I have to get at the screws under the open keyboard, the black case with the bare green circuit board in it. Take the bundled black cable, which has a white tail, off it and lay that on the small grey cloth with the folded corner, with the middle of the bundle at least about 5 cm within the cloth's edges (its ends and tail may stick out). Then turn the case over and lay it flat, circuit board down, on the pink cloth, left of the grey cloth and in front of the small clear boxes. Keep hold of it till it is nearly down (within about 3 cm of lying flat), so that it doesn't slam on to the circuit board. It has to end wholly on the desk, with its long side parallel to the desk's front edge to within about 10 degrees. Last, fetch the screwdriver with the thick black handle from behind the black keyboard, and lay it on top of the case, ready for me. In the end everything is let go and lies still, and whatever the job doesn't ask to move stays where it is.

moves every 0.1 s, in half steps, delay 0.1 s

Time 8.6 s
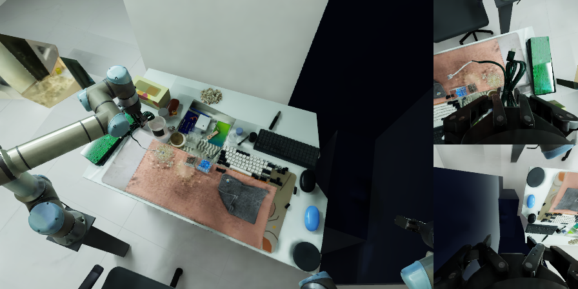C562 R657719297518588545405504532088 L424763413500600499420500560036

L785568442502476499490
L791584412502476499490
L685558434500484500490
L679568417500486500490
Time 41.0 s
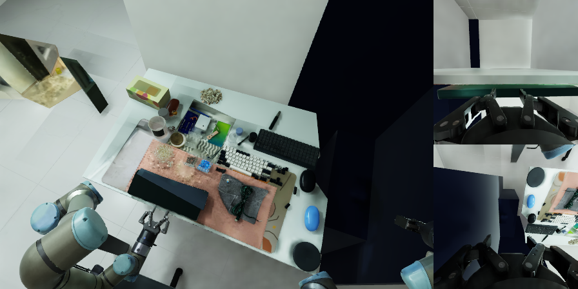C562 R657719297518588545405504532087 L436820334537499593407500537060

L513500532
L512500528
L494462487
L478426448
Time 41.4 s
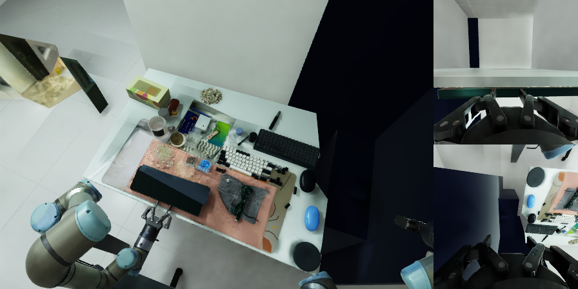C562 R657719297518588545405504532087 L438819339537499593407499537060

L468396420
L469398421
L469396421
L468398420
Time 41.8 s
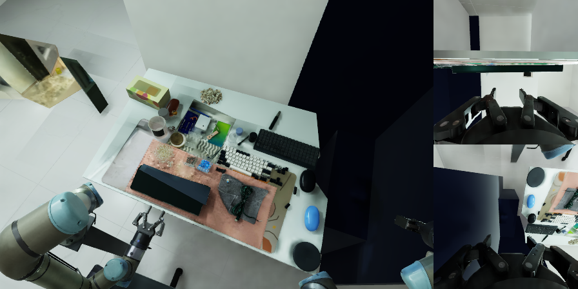C562 R657719297518588545405504532087 L432800324537499593407500537060

L480434447
L491472475
hold
hold
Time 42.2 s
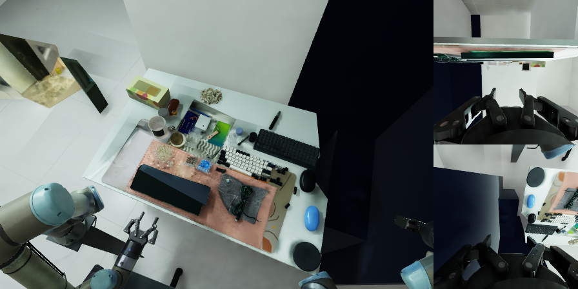C562 R657719297518588545405504532087 L430792318537499593407500537060

hold
R503498503
R509494512
R519486526499502502500
R530478542497502503500
R539474560495502505500
R546474579495502505500
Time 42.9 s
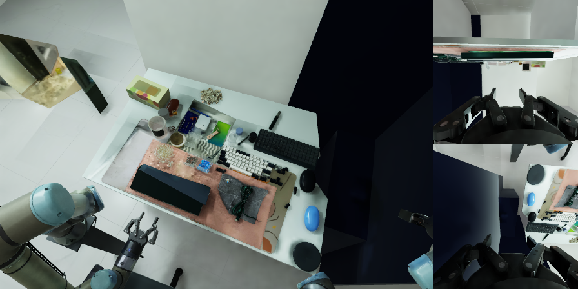C562 R661715303517589543406503533087 L430792318537499593407500537060

R552478600495504505500
R554484624495504505500
R552496650495504505500
R545510674495504505500
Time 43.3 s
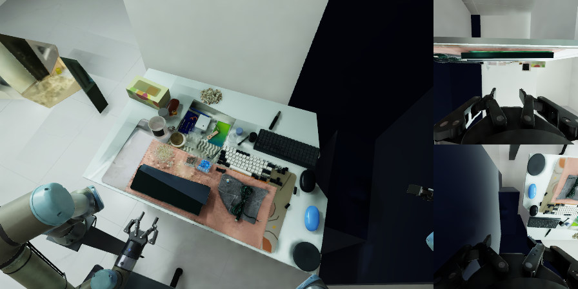C562 R669712321515590540406500535087 L430792318537499593407500537060

R530528697495506503500
R513546718494506502500
R490568733494506502500
R464590746496506501500
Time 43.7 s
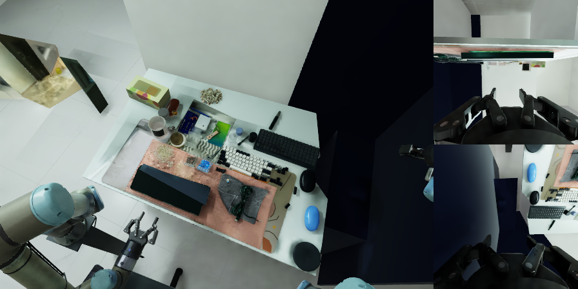C562 R674719362515592536408500538087 L430792318537499593407500537060

R432612750496506501500
R403632748498506499500
R375650736499506498500
R351664718501506498500
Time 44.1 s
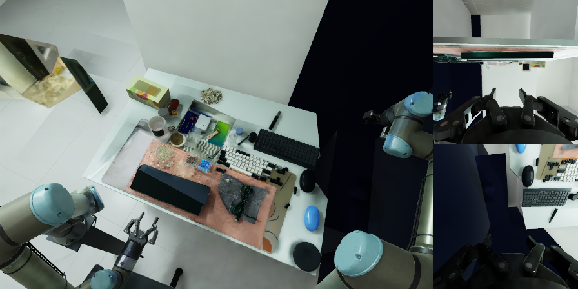C562 R658742407516592534409501542087 L430792318537499593407500537060

R397610633
R386614617502504499500
R364632617502506499500
R305682647504506499500
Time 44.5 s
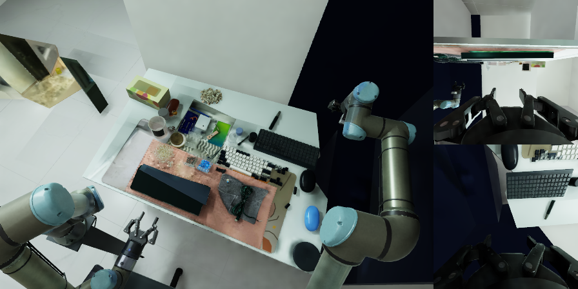C562 R635766433518592535410501544087 L430792318537499593407500537060

R307678616503504497500
R317668588503504497500
R331652564504504499500
R352632544
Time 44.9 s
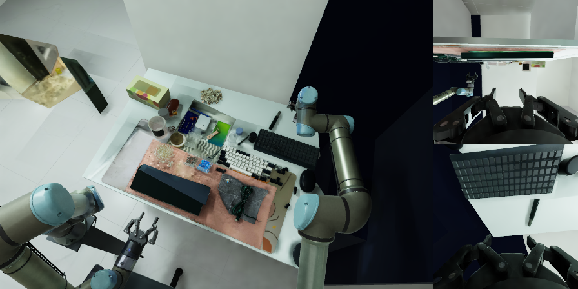C562 R601796451520591536412501547087 L430792318537499593407500537060

R379610526504502499500
R409582516
R444552509
R476522504
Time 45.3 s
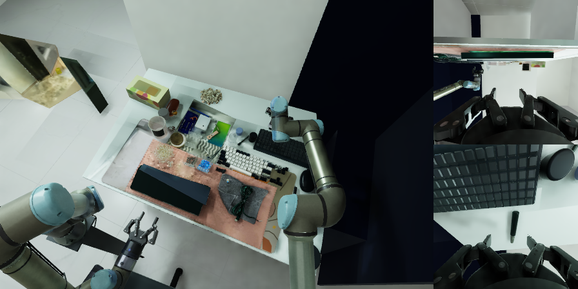C562 R583812455521590538412500548087 L430792318537499593407500537060

R496508501
hold
hold
hold
R501512502501500504460
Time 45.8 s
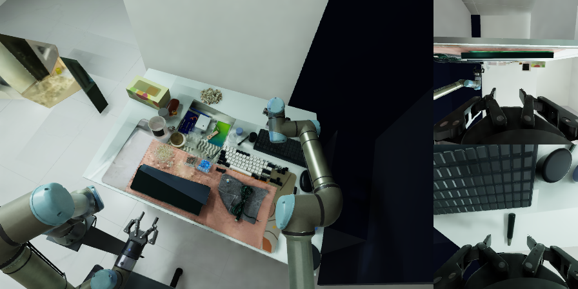C562 R582813455521590538412500548087 L430792318537499593407500537060

R500520506502502506460
R498524509502502506460
R498522509500502506475
R500518506500500506490
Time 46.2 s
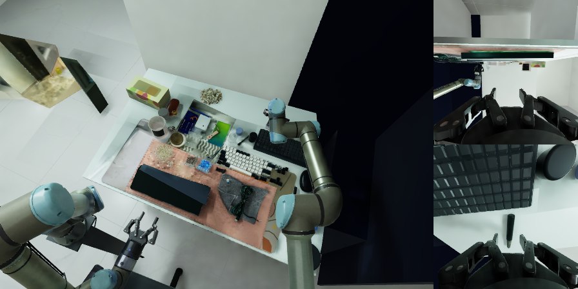C562 R582816457518591538413497548046 L430792318537499593407500537060

R500518506
R499516504501500504500
R499516504
R499514504501502504500
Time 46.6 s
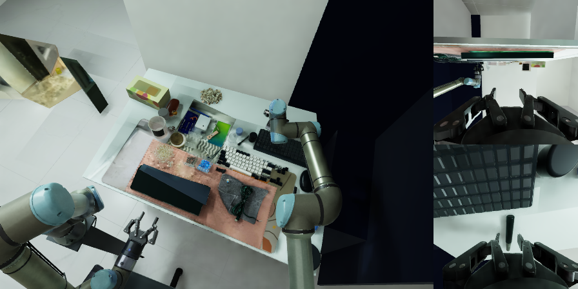C562 R582819457516591538413495549046 L430792318537499593407500537060

R501512504
R501512504
R501508504501500502500
R499510504
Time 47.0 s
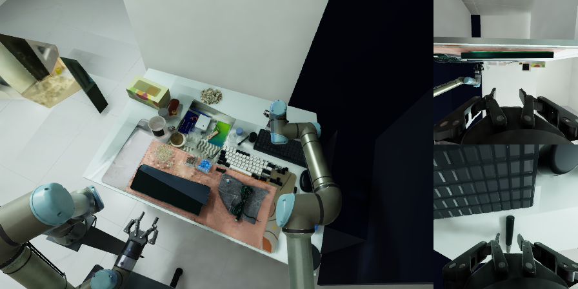C562 R582821458515591538413494549046 L430792318537499593407500537060

R499508504501500504500
R499508502
R501506502
R500508500
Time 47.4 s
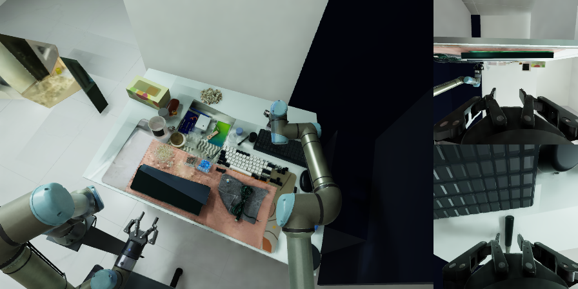C562 R582822459514591539413492549046 L430792318537499593407500537060

R501506502499500502500
R499506502
R499506502
R501508502
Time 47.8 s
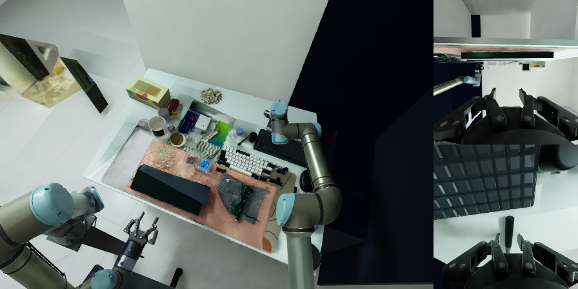C562 R582823459513591538413492549046 L430792318537499593407500537060

R501506502501500502500
R499506502
R499506502
R499506502501502502500
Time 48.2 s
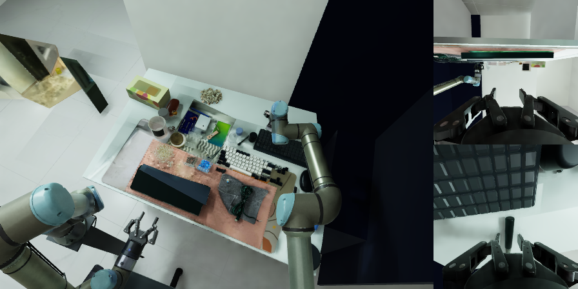C562 R582824459512591539413491549046 L430792318537499593407500537060

R500504500
hold
hold
hold
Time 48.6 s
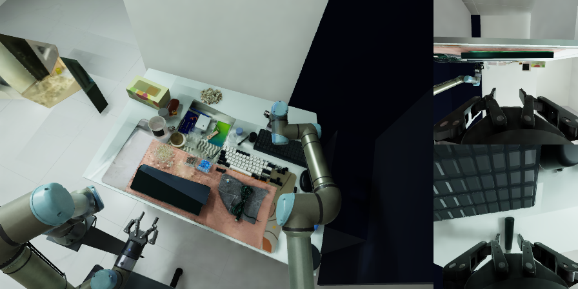C562 R582825459512592538414490550046 L430792318537499593407500537060

hold
R500500500500500500460
R500500500500500500460
R500500500500500500460
R500500500500500500470
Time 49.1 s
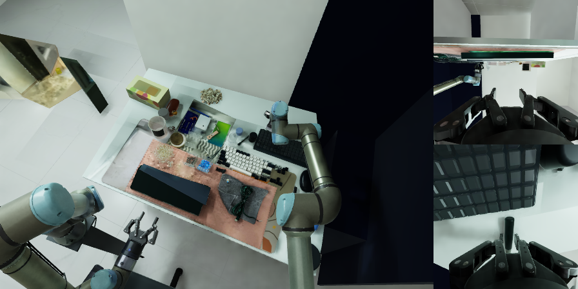C562 R582825459512591539414490550020 L430792318537499593407500537060

R500500500500500500480
R500500500500500500480
R500500500500500500480
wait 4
R492460494
R484420488
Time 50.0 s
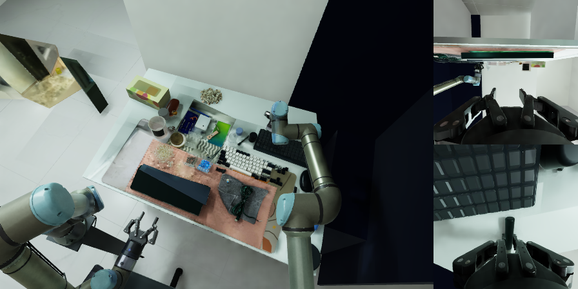C562 R582824459512592538414490550020 L430792318537499593407500537060

R469382477
R460374473
R446380461
R436388453
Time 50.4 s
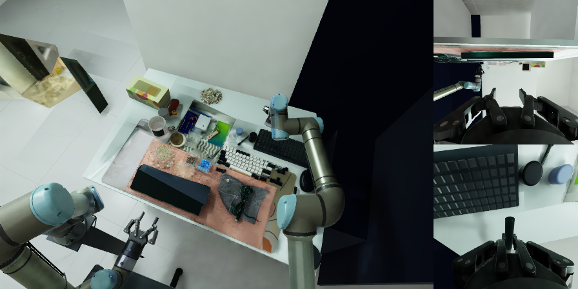C562 R575803454512592538414490550020 L430792318537499593407500537060

R430394446
R428394447
R430394446
R430394446
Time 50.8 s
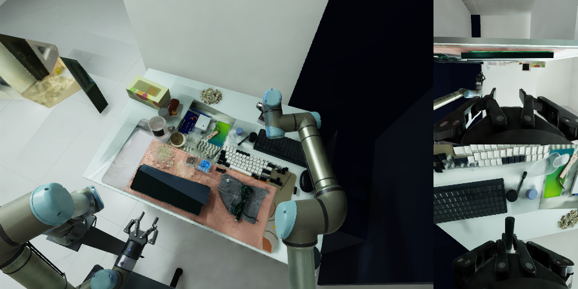C562 R562784445512592538414490550020 L430792318537499593407500537060

R430394446
R430394446
R454428467
R480464487
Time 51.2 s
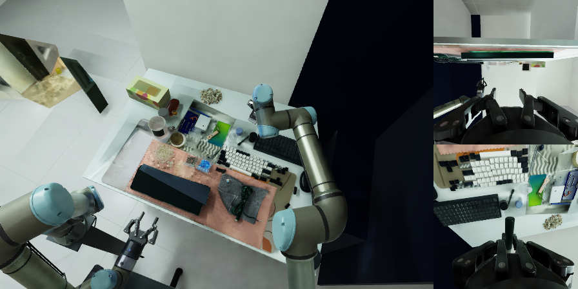C562 R550767435512592538414490550020 L430792318537499593407500537060

R501494502
hold
hold
hold
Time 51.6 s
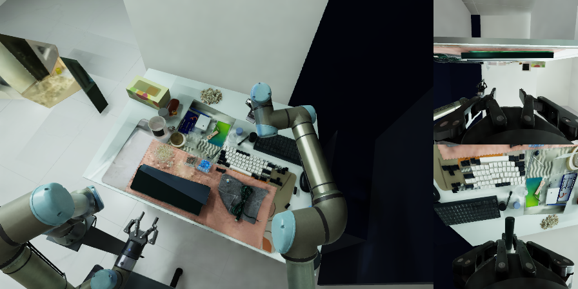C562 R550767435512592538414490550020 L430792318537499593407500537060

hold
R491504498500496500490
R464514489498486501490
R422530473496470499490
R380540455494456500490
R349552437492442500490
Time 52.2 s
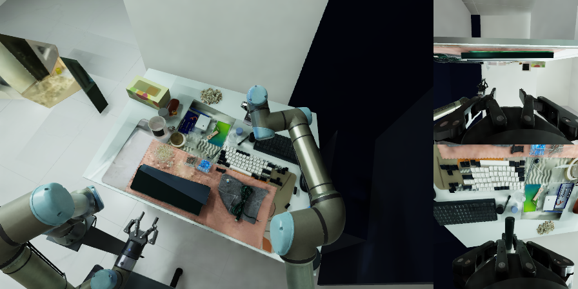C562 R539771432506592538407491536020 L430792318537499593407500537060

R323560417492432500490
R304568395492422500490
R295572375494418500490
R294574356496412501490
